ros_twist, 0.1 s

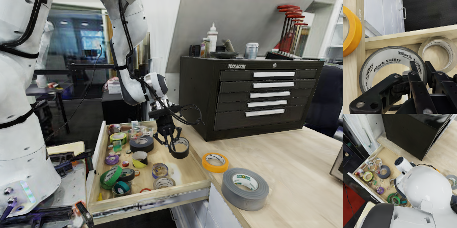R 476 11 41, 4 -52 -86, -93 29 -22, 13. Camera 177 -537 448, 44 82 -36, 88 -47 2

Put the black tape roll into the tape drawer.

twist: {linear: {x: 0.061, y: 0.001, z: -0.205}, angular: {x: -0.84, y: 0.64, z: 0.71}}
gripper: {position: 0.000}
